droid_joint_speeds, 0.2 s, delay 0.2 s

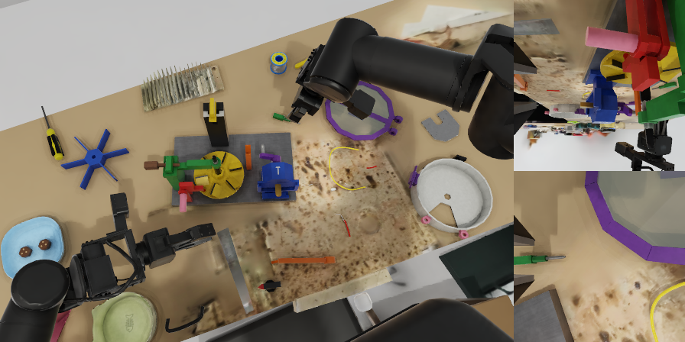R joints -75 -34 90 -67 120 -56 -20, 551 -226 58, 19 19 -96, -72 70 0, 29. L joints -21 48 -38 -89 109 62 -12, 337 83 105, 1 -94 -34, -4 -34 94, 28. Camera 167 39 822, 33 -14 -93, -38 -92 0

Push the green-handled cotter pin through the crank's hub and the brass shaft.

[0.11, 0.21, 0.05, 0.37, 0.07, 0.19, -0.07, 0.72, 0.00, 0.00, 0.00, 0.00, 0.00, 0.00, 0.00, 0.73]
